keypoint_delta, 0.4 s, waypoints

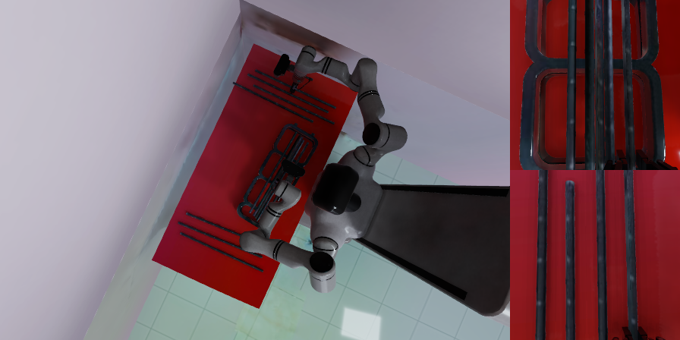R 190 1315 456, 0 100 0, 43 0 90, 11. L 133 1260 -13, 9 99 6, 86 -4 -50, 19. Camera 1326, 0 100 4, 100 0 0

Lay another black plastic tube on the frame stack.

R500470499505500510495500490 L499487499497500502505500498
